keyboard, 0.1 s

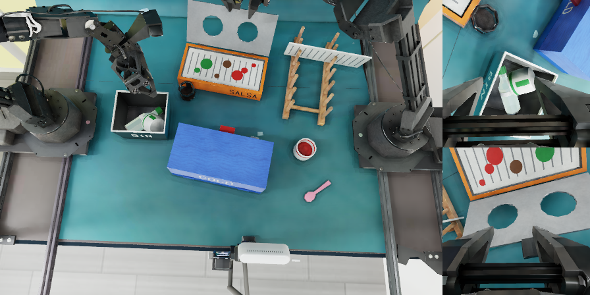R 55 657 544, -1 99 -17, -89 7 44, 49. L -170 694 357, 42 89 -18, 35 -34 -87, 64. Camera 836, 1 96 26, 100 -1 0

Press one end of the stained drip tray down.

R> d7 f7 s10 i1 e8 l2 x3 L> d3 r1 w14 k5 q4 l3 x27
